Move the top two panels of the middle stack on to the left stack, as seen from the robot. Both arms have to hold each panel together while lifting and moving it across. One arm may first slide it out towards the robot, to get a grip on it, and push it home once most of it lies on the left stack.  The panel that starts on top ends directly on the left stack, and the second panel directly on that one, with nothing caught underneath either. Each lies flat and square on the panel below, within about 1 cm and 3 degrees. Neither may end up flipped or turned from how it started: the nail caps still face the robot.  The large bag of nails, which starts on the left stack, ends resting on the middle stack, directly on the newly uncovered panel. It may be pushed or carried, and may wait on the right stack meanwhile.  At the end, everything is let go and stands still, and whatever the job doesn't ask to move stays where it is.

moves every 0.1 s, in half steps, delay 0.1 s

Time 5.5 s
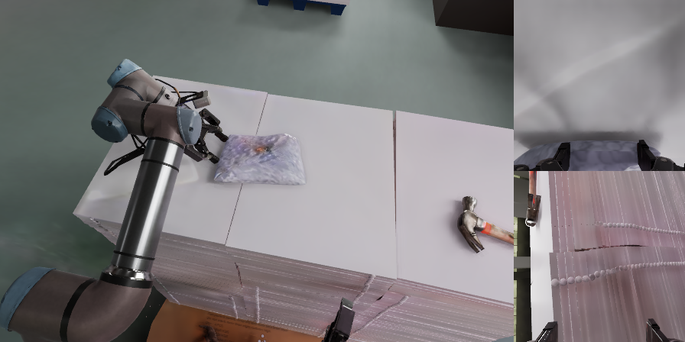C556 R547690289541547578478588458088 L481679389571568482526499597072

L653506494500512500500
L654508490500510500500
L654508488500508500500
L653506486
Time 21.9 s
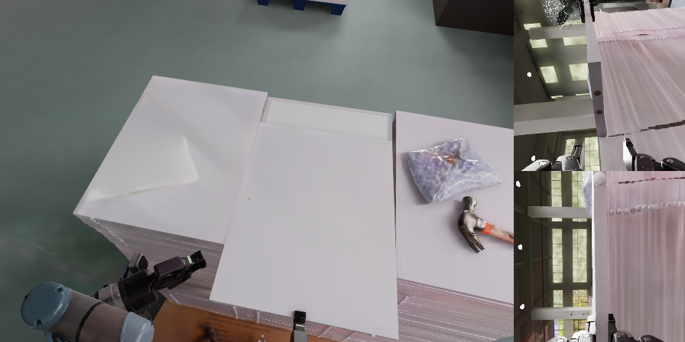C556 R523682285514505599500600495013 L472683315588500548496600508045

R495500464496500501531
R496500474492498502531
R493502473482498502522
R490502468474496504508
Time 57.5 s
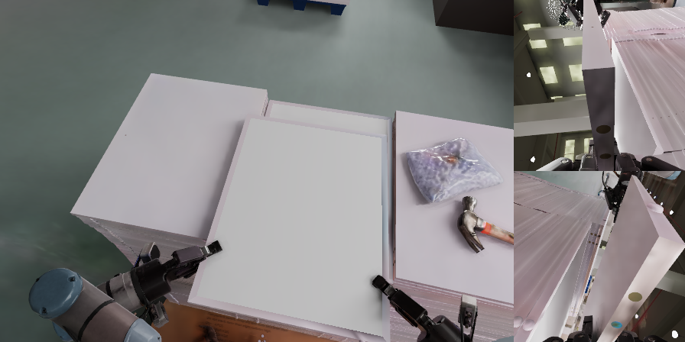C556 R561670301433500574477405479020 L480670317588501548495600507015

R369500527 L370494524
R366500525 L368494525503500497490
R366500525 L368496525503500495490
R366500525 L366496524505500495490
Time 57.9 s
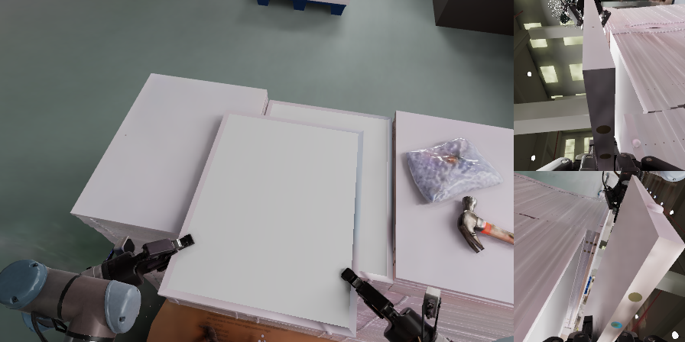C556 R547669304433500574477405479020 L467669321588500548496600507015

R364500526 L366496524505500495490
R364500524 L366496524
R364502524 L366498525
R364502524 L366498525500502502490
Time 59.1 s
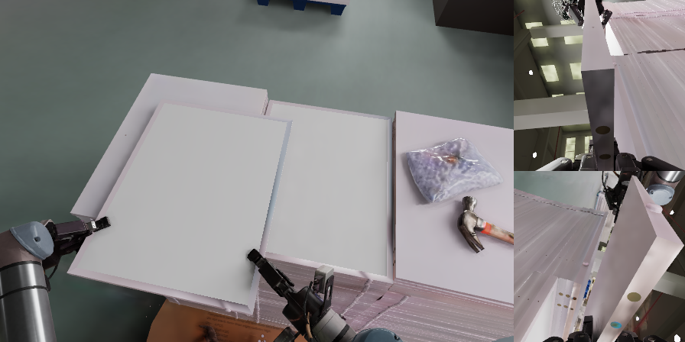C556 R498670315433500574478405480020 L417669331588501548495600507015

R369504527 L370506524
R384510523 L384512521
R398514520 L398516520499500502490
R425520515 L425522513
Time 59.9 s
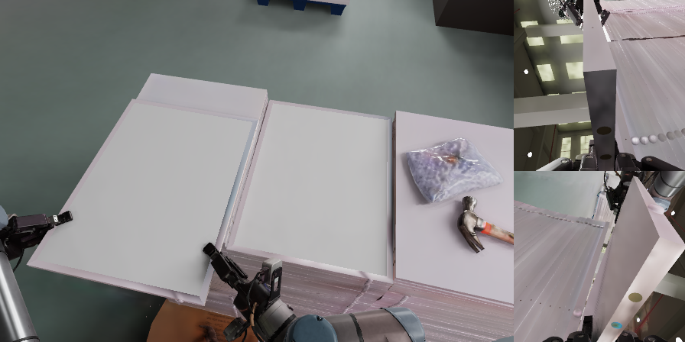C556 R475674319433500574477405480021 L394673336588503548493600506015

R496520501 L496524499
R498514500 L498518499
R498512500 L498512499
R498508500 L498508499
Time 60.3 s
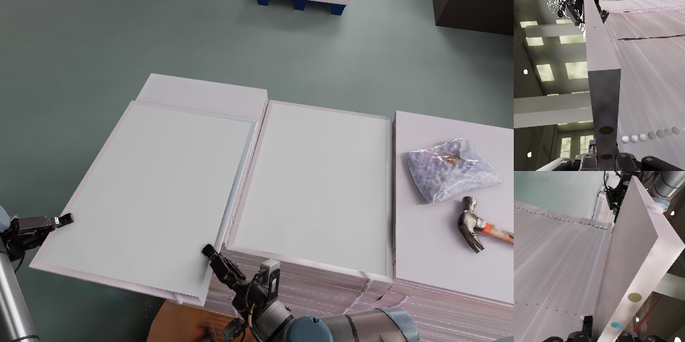C556 R475676319433500574477405479020 L394676336588503548493600506015

R498504500 L498504500
hold
hold
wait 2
R500500500500500500524 L500500500500500500514
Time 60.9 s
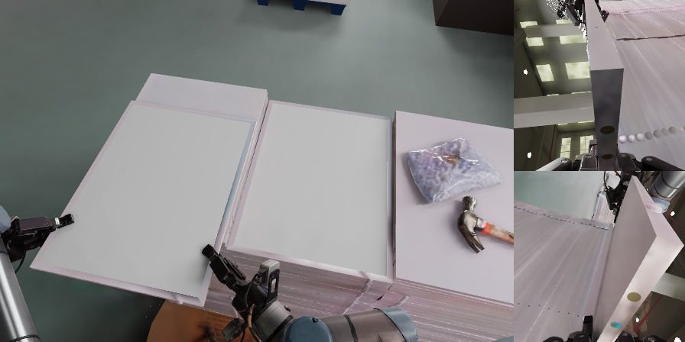C556 R474677319433500574477405479020 L394676336588503548493600506015

R500500500500500500524 L500500500500500500512
R500500500500500500524 L500500500500500500512
R500500500500500500524 L500500500500500500512
R502502500498500500518 L500500500500500500509
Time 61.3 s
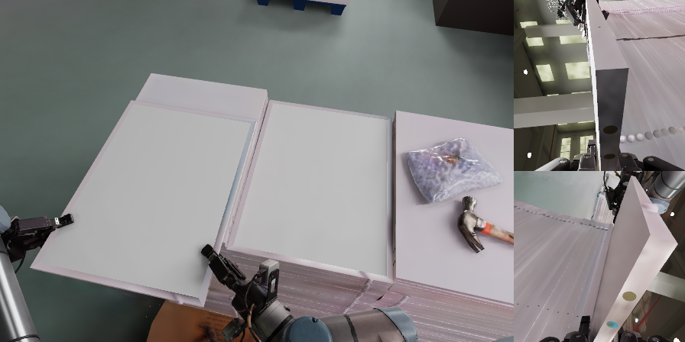C556 R474677319433500574477405479033 L394676336588503548493600506022

hold
hold
hold
hold
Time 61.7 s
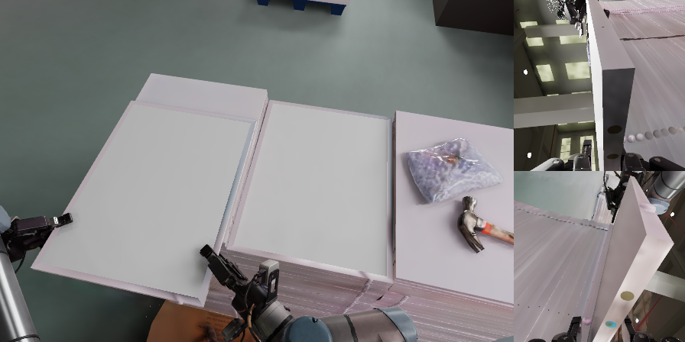C556 R474677319432500574477405479044 L394676336588503548493600506027

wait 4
R502498500 L498500499
R504498499 L494500500500498500500
R518498489 L473500499500494500500
R534498481 L454500497500490500500
R554496468499498502500 L427500481500482500500
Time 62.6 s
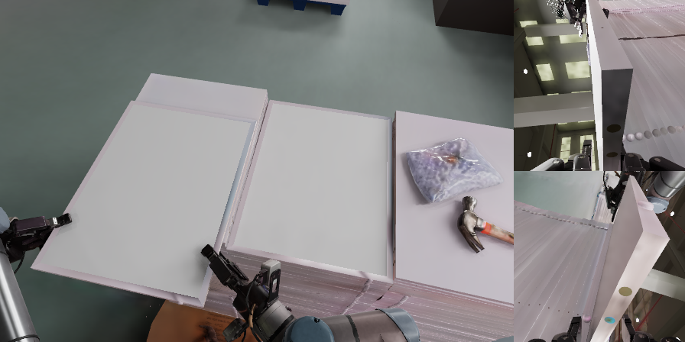C556 R475676319433500574477405479044 L393676336587503549493600506027

R572494459497496505500 L407498466502474500500
R580480459487486516540 L401498420502464501500
R587468462478476526540 L403498376505456503500
R599454469460462537540 L424498336508450506474
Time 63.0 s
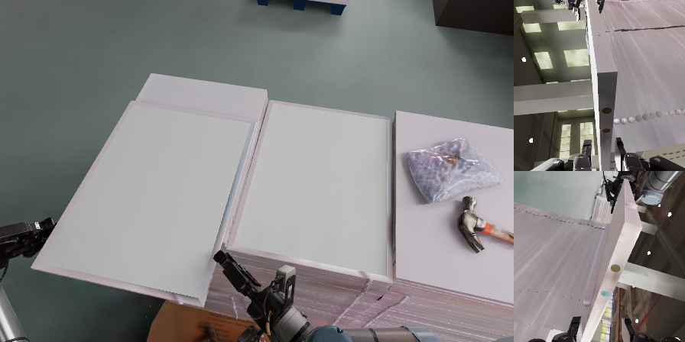C556 R483675315431499572480404480044 L382676332582503557493600506027

R612446476447452544540 L443498306509446510474
R644442491435446543532 L503500316511454512474
R676444503428444541517 L555500334511462512490
R716452522427448529500 L623500368511476512485
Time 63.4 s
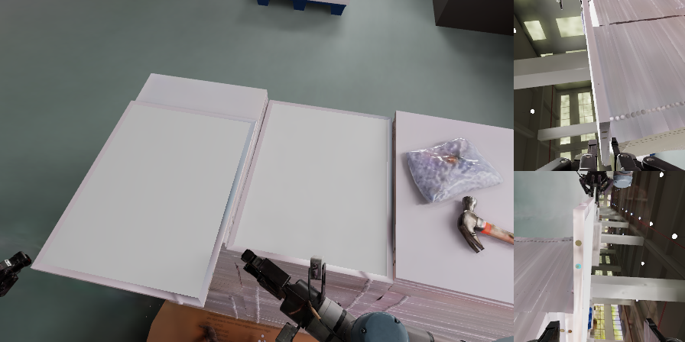C556 R496669313419499559499400497084 L375676311568503573488599507009

R748458534430454518500 L672500397511486510500
R773472551442464498500 L703502422510498508500
R786486562452472483500 L720506440510506506500
R793494573466480463500 L716508456509514502500
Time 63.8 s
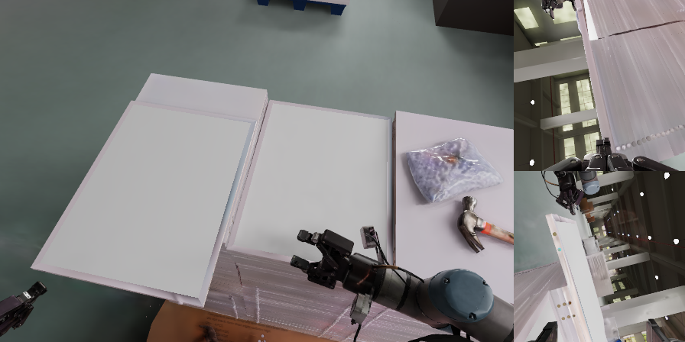C556 R523663317409505541506404526088 L393676297562502578483598511000

R795500580478486446500 L710508466508518500500
R793500589489494422500 L673508473506518499500
R792498595499498405500 L639508477505516497500
R792486604507504387500 L591506483503512497500
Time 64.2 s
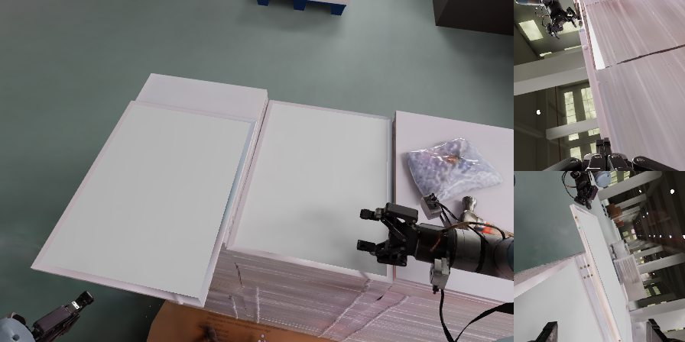C556 R557662326409527532485408535088 L418676293567500574483597515000

R794476610511510373500 L555504490501508498500
R793460616514518367500 L530502495
R792446620515524362500 L514502497
R791438625511534365500 L508500498
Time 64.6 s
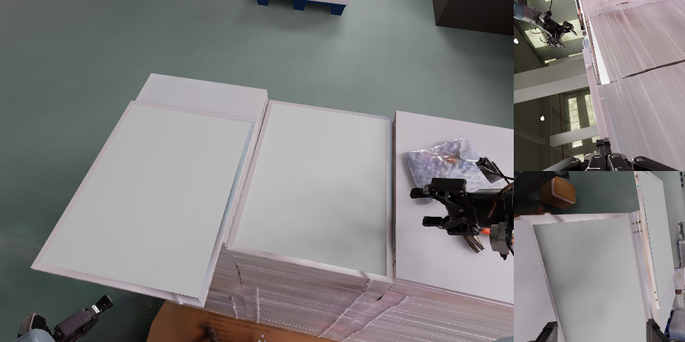C556 R592660339434566535442425533088 L426677291570499571485597517000

R786432630510544369500 L504500499
R783444639507558379500
R776458647507570387500
R756502656504584402500
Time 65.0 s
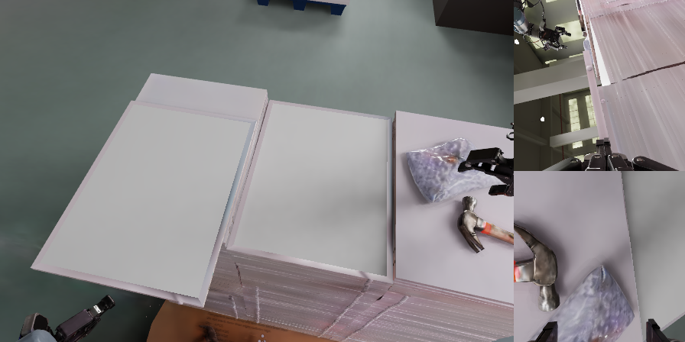C556 R622654351478587544418459540088 L427677291570499571485597517000

R735542664505594414500
R691594660507598430500
R651636656508600442500
R601640629510584456500
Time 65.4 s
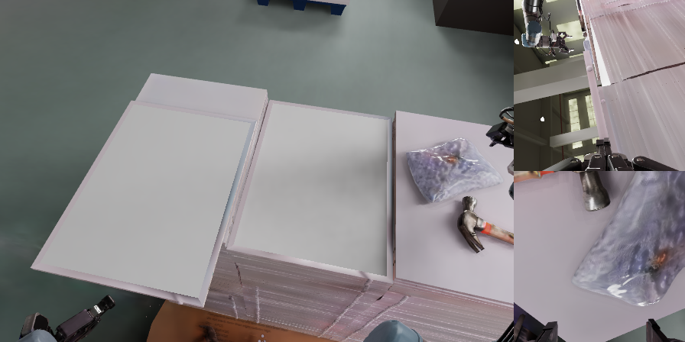C556 R656657372535584541430494571088 L427677291570499571485597517000

R561634604508570467500
R532596568507546480500
R515564542505528488500
R506538523502514493500
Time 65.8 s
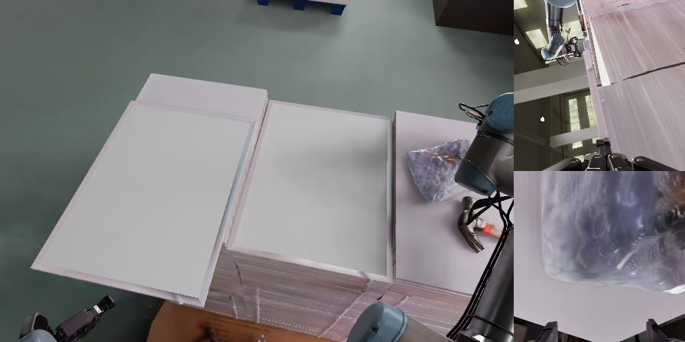C556 R666672385558576529455500589088 L427677291570499571485597517000

R501522512501506498500
R498514509
R498512507
R497508505
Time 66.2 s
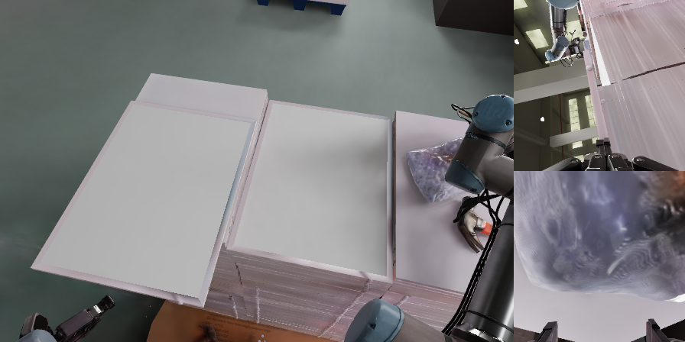C556 R667675387561574528459500591088 L427677291570499571485597517000

R499506502
hold
hold
hold
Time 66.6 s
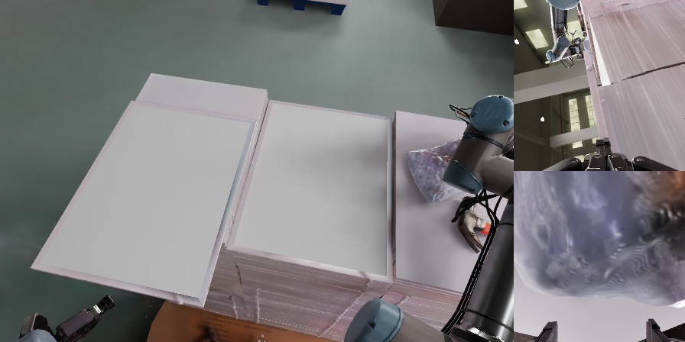C556 R666676387561574528459500591088 L427677291570499571485597517000

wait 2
R500502500 L503500505
R500506502 L507500511
R503516503498498500500 L511500520502500500500
R503526505498496500500 L513500528
R500532506 L513500534503500497500
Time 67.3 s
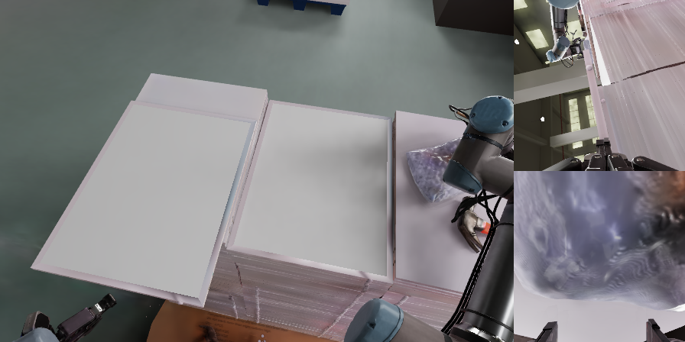C556 R666677388561575528459500591088 L428677292570498571485597517000

R498536507499494502500 L513502536
R488530503499498502500 L513502542
R479520497 L512502547
R467510494499502502500 L512502555
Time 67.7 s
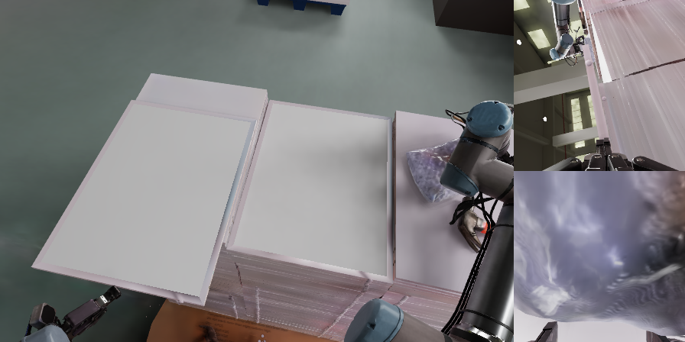C556 R666682389559576528457501590088 L429676297570497571486597518000

R457504492501504504500 L512502563
R441500488499506504500 L514502571
R430500485499508504500 L515500577498502500500
R415500482497510505500 L518502578
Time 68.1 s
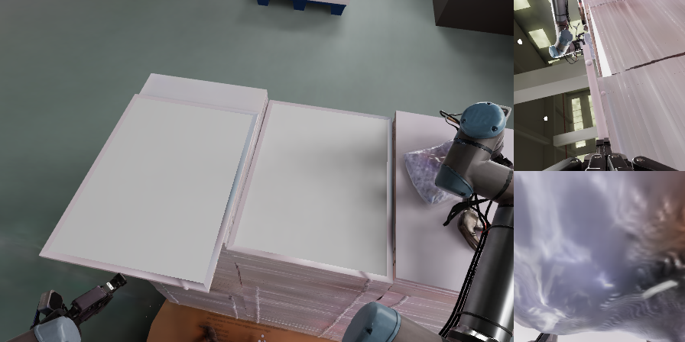C556 R662682388559576527458500591088 L431677304571497571486597518000

R404502481497512505500 L518502580499504502500
R397502483498512507500 L519502582
R392504482498512507500 L519502582499504502500
R393504484498512507500 L519500582
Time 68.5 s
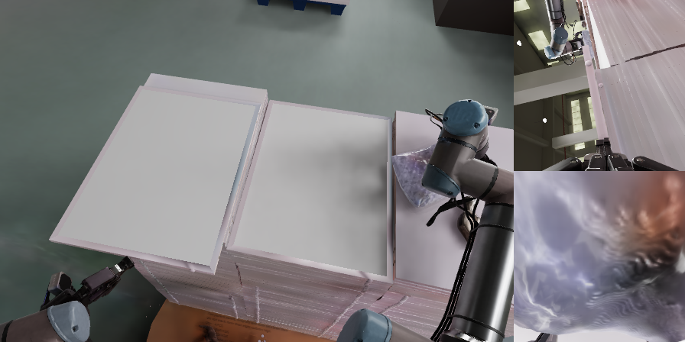C556 R651682386558578524462500593088 L433677313571497570486597518000

R393502484498512507500 L519500582497502503500
R402500486497512505500 L517500576
R410500488499510504500 L516502570
R423500490499510504500 L513502559
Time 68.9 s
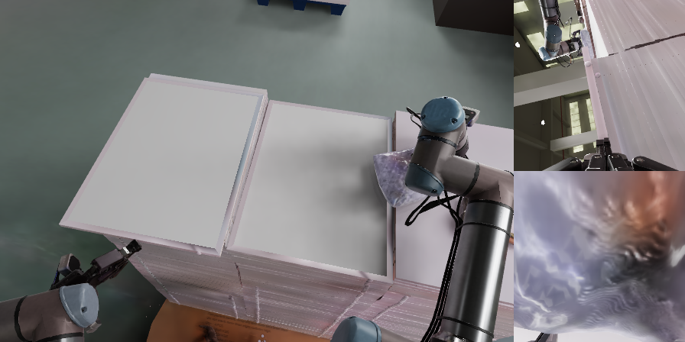C556 R639683384557580520467500594088 L435677323572499569485597517000

R432500492499508502500 L510502549
R439500495499506502500 L507502537
R443500496499506502500 L505500530
R445498495499506502500 L503500520
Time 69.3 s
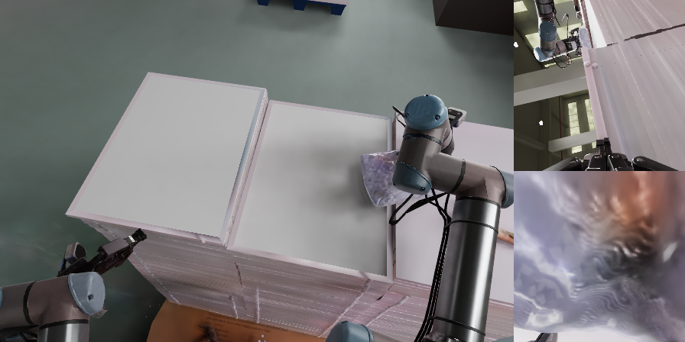C556 R631683383557580517470500595088 L436677329572499569485597517000

R445498495499506504500 L503500512
R441498496499506504500 L502500508
R437498495499508504500 L501500504
R427500496499508504500
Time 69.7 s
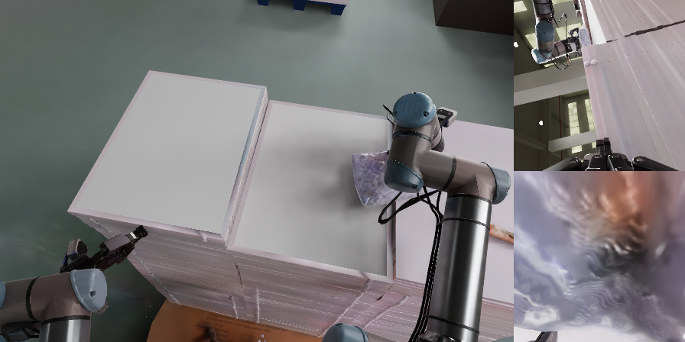C556 R624683382556581516473500596088 L437677330572499569485597517000

R417500496499510504500
R406502497499512504500
R396502497499512504500
R392502498499512502500
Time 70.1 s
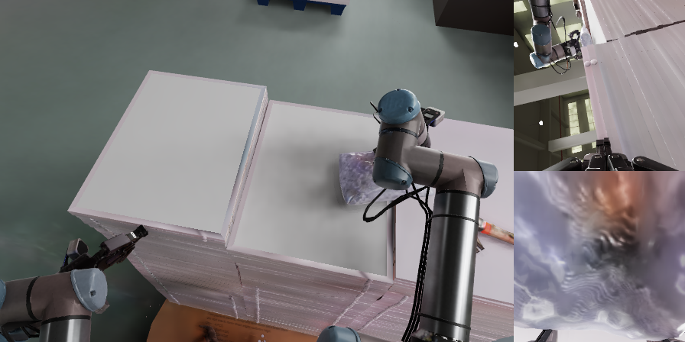C556 R615683382555582513477500597088 L437677331572499569485597517000

R390500497500512502500
R392500496500512500500
R392502498500512500500
R401506498500510500500
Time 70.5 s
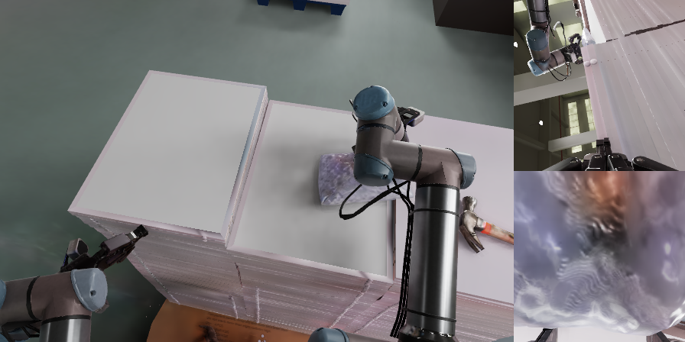C556 R602683382555583510481500598088 L437677331572499569485597517000

R411510498500508500500
R423514499
R434516500
R442516500
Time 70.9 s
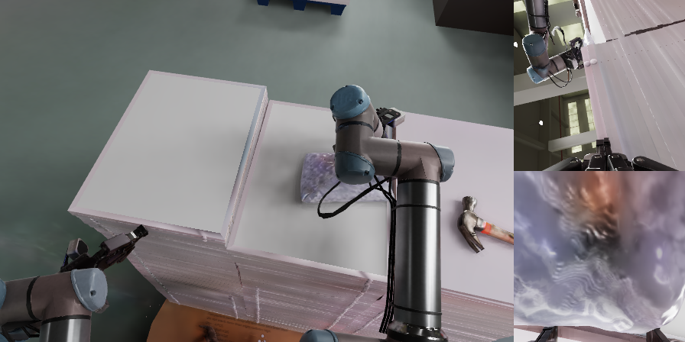C556 R591684381555583508485500599088 L437677331572499569485597517000

R449514501
R449512501
R447512501
R446512499
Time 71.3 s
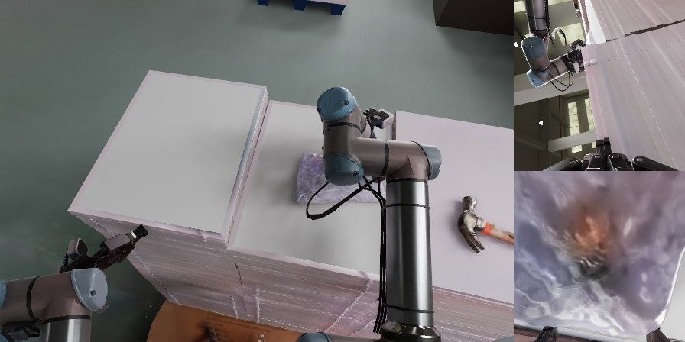C556 R585685381556583508486500599088 L437677331572499569485597517000

R447510501
R455510501
R461510502
R473510501
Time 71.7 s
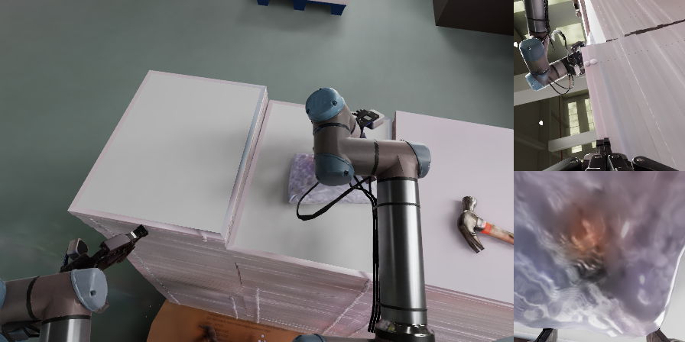C556 R579686381556583508486500599088 L437677331572499569485597517000

R482508501
R488508501
R492508500
R494508501
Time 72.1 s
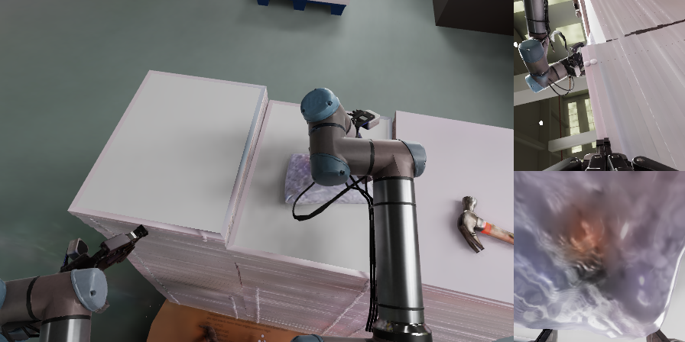C556 R577686381556583508486500599088 L437677331572499569485597517000

R494508501
R494508501
R494508501
R494508501
R494508501
R494508501
R494508501
R494508501
R494508501
R499498502 L501500487
R502490501 L499500473
R517466496500492500500 L502500444500502500540
R532444490501486498500 L504500419500502500540
R556418469504470491500 L507500403500502500540
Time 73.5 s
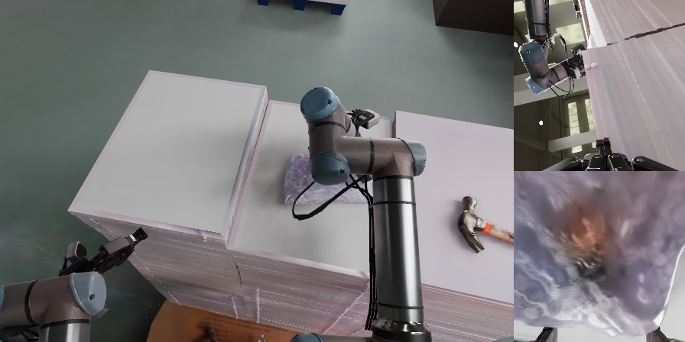C556 R577685381555583508484501599088 L437677328572499569485597517000

R572394451507454486500 L509500395500500500540
R580388434508442482500 L511500398502500500540
R586386425509434479500 L512500402502500500540
R573402430508442482500 L512502418501500498540
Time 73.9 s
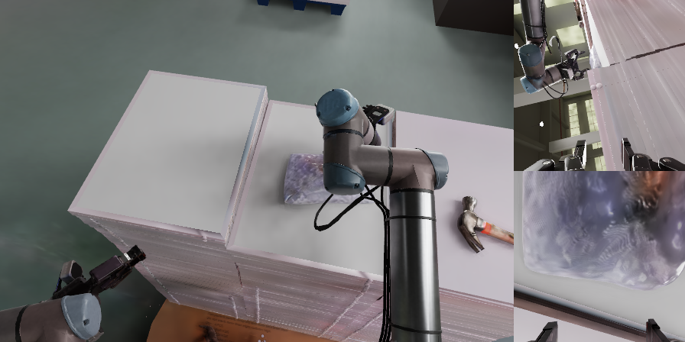C556 R585674377556580519468500595088 L438677316573499569485597517040

R561418439508450482500 L510502434500500498540
R541444457505466486500 L507502455500500500540
R526464473504480491500 L503500472500500500527
R515480484503490495500 L502500485500500500513
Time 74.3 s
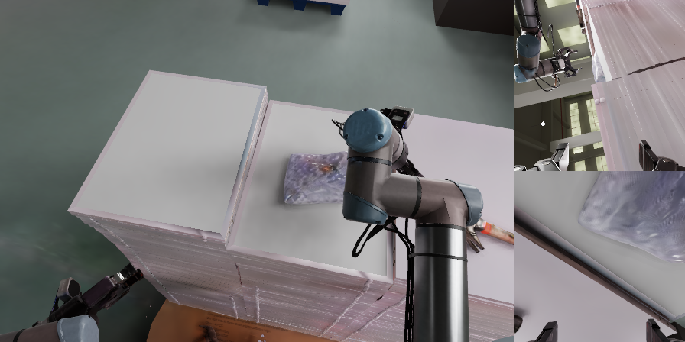C556 R592664370556576534448500586088 L439677308573499569485597517078

R508488492 L500500492500500500508
R505494495 L501500496
R503496497
R501496498
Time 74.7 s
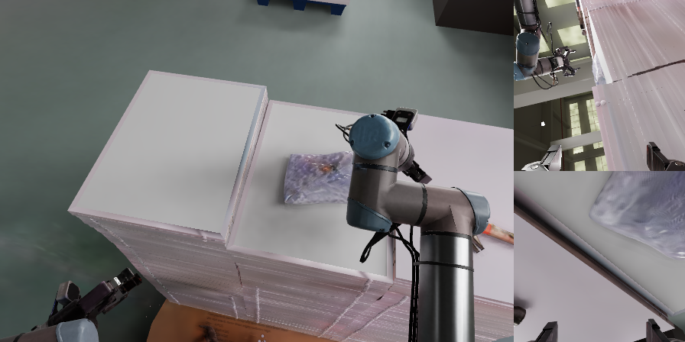C556 R594663368556575536446500584088 L439677306573499569485597517088

hold
hold
hold
hold
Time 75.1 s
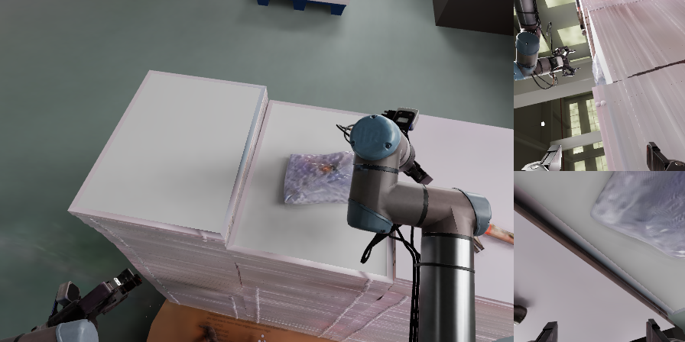C556 R594662368556574536446500584088 L439677306573499569485597517088

hold
hold
hold
hold
